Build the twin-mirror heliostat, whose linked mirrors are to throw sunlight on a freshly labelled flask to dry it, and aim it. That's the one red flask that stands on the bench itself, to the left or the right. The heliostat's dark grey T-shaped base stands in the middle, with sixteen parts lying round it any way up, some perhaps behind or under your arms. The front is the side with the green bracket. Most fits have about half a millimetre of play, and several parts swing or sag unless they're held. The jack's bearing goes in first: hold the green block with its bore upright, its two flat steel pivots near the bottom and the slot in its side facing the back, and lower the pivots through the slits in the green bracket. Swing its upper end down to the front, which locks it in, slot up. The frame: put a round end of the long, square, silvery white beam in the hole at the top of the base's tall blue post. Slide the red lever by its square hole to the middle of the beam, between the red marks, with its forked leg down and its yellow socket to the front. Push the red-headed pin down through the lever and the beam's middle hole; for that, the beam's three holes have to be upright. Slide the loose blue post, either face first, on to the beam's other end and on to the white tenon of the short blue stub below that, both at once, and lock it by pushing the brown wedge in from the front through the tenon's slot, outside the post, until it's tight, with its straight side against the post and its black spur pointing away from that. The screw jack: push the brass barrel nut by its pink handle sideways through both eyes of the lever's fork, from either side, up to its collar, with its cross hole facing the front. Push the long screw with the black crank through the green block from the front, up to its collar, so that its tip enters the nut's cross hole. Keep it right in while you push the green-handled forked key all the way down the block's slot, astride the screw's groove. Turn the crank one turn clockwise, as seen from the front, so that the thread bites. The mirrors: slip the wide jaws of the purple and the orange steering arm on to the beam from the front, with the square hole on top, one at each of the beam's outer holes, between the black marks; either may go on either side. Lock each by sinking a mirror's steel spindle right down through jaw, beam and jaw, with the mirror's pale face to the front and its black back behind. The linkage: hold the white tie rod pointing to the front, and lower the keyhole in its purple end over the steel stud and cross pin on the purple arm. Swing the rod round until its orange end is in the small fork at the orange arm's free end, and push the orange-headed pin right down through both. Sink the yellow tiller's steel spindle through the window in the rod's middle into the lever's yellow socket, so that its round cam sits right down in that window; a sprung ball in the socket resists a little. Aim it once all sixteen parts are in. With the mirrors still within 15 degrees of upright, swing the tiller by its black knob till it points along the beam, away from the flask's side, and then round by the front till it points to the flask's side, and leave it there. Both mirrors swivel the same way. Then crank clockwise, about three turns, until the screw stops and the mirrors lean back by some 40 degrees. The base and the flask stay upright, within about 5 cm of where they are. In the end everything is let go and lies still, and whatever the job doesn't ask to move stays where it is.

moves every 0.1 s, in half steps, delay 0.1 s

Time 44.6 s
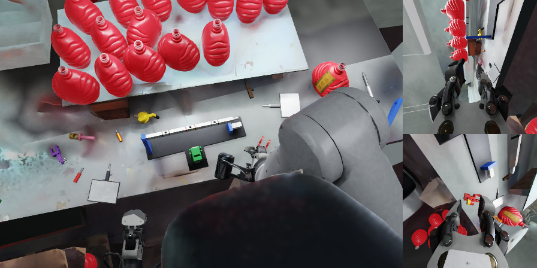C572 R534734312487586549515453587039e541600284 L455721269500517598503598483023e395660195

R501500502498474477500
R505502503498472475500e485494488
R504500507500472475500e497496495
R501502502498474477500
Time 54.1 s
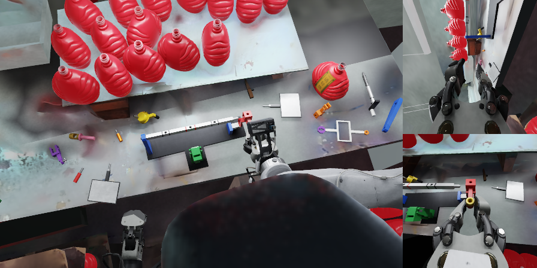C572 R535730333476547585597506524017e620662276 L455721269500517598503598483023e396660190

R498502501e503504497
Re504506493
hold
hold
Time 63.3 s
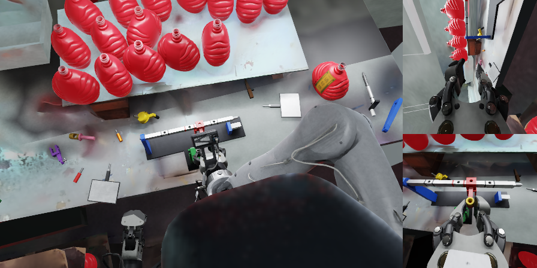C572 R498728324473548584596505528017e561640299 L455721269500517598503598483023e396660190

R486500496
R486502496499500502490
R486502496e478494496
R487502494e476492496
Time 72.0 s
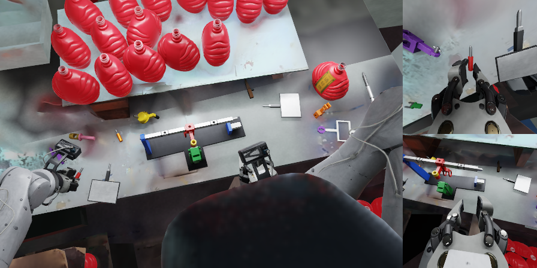C572 R528720310465555576592503540030e588628300 L397757297511596525591500459010e396657213

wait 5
L508472500500506506491
L516444502501512511491
L532440513506520516491
L542454515507526522491
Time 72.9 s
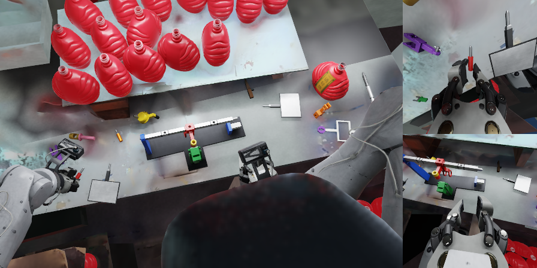C572 R528720310465555576592503540030e588628300 L400752297507597525589506454010e394654212

L553466512506530524491
L553468512506530524491
L551468511506530524491
L550468513506530524491
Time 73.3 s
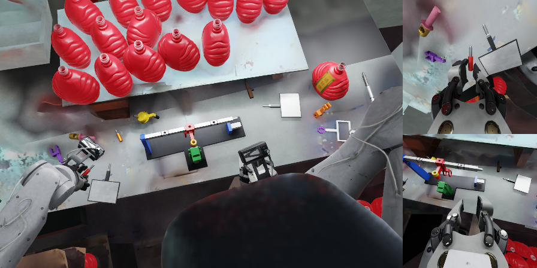C572 R528720310465555576592503540030e588628300 L409745299495596528575523438010e393652212

L552468514506530524491
L552468514506530524491
L553468512506530524491
L553470512506530524491e510516515
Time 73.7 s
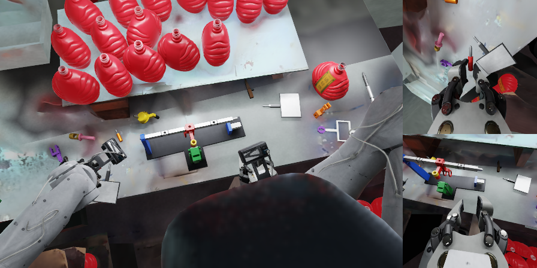C572 R528720310465555576592503540030e588628300 L418739301483593534554537425010e394652214

L554470514506530524491e512518518
L555472512507528522491
L554472514506530524491
L552472516506530524491
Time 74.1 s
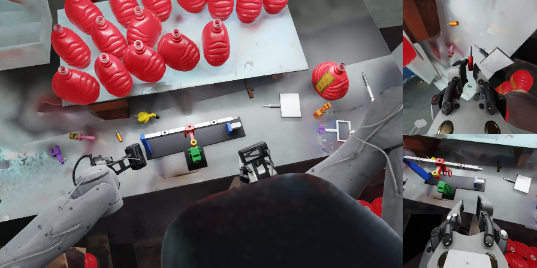C572 R528720310465555576592503540030e588628300 L428733303475587542530548418010e396655218

L552472516506530524491
L549472517506530524491
L551474518504530524491
L551474520505528526491
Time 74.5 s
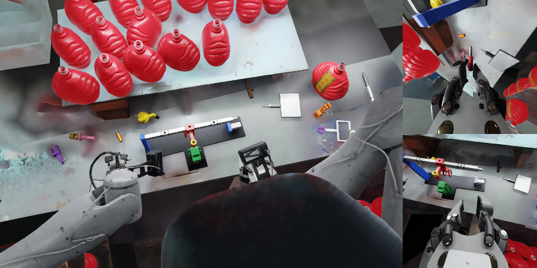C572 R528720310465555576592503540030e588628300 L437728306469580551502554416010e399657224

L550476522506530524491
L550476522506530524491
L546476522506528524491
L550478522506530524491
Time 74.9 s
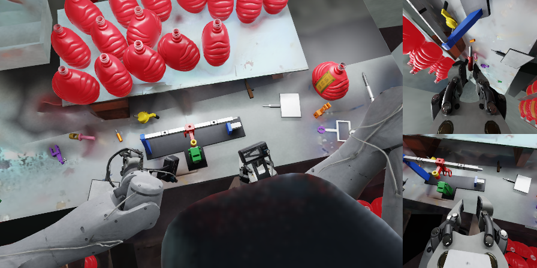C572 R528720310465555576592503540030e588628300 L447724309467572561475555421010e404658230

L547478525505530526491
L547478525505528526491
L546478529508528525491
L544480528506530524491
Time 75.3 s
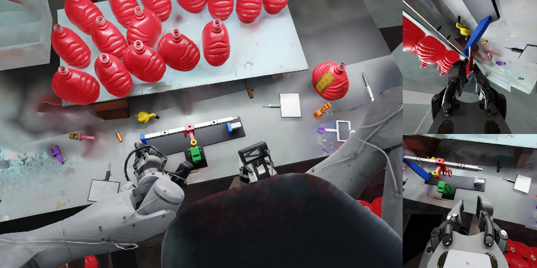C572 R528720310465555576592503540030e588628300 L456719314468564570449551431010e408658237

L542482528505528526491
L542482530507528527491
L544484530505528526491e527468546
L544482530505528526491e528458551
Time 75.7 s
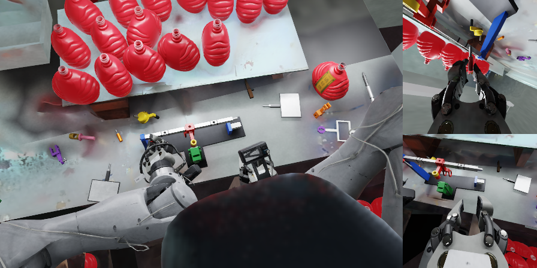C572 R528720310465555576592503540030e588628300 L465717319473555579427542446010e413656244

L543478534507530527491
L541482534507530527491
L541482532507528527491
L543482532507528527491e541442548
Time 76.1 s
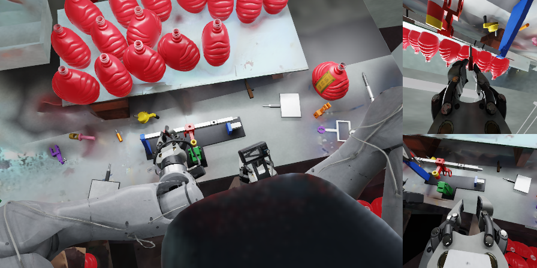C572 R528720310465555576592503540030e588628300 L474714325481548586411528465010e418649252

L543482532507528527491e548432552
L538478535507528527491
L523484523504518518491
L518486519505514514491
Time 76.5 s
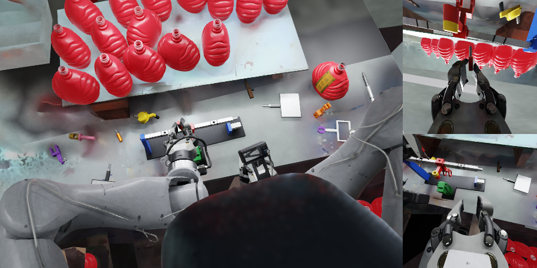C572 R528720310465555576592503540030e588628300 L483711330491543590402514483010e427639260

L524488521504516516491e545450526
L524488521504514516491e553442528
L518484519507512514491
L510496511504508509491
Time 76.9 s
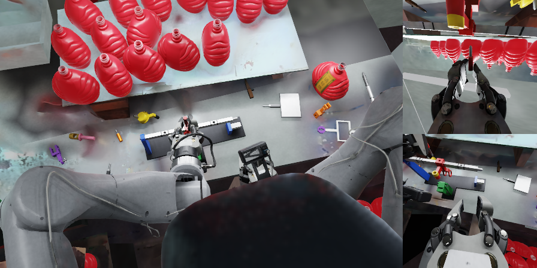C572 R528720310465555576592503540030e588628300 L487710333496540592400504494010e433631264

L508506508503506505491e532478511
L508508508503506505491e538476512
L508504508502506507491
L506506508502506507491
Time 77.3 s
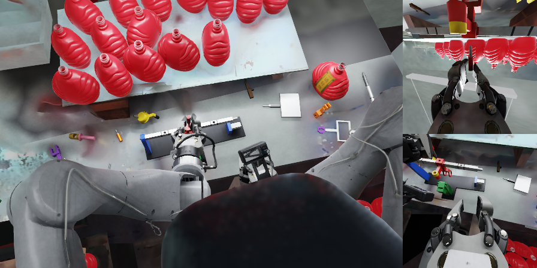C572 R528720310465555576592503540030e588628300 L489711334499539592400501498010e439628266

L506502508503504505491
L503500505e517488505
Le515488504
L501494504
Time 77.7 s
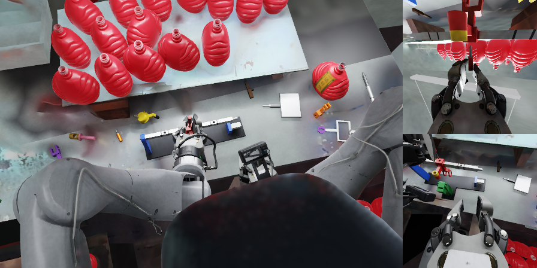C572 R528720310465555576592503540030e588628300 L490713334500539592400498501010e442627267

L499494504
L499496504
L501496504
L501496502
L502498501
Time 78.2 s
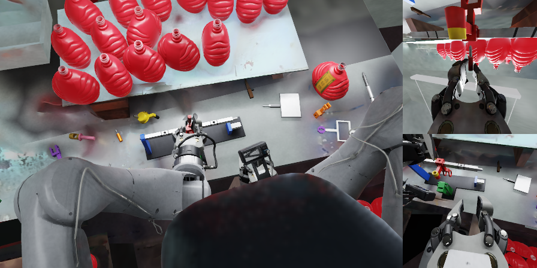C572 R528720310465555576592503540030e588628300 L490712335500538593400498501010e442626267

hold
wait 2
L499506498496500499491
L499512498
L499510498496498499491
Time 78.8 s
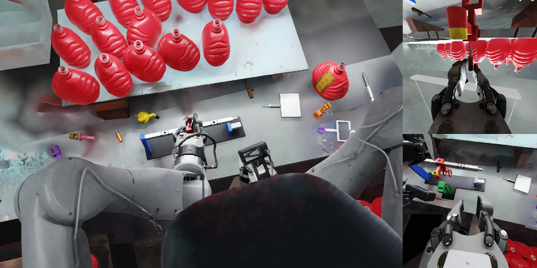C572 R528720310465555576592503540030e588628300 L490712335500539592400498501010e443626267

L499514498
L499514498e517498505
L499512498e519494505
L498510499
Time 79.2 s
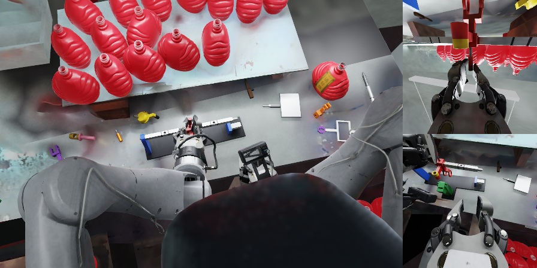C572 R528720310465555576592503540030e588628300 L490715334499540591400499500010e444627267

L499512498
L499512496
L499514496
L499516498
